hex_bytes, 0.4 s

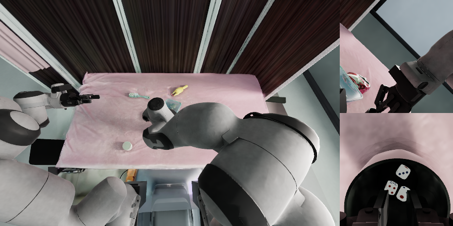R -60 813 267, 0 100 0, 58 0 82, 17. L -404 614 368, 100 -1 5, 3 -71 -70, 85. Camera 877, 0 91 42, 100 0 0

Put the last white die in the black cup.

7FE7FF4D9800800800D5D800800800800800800017
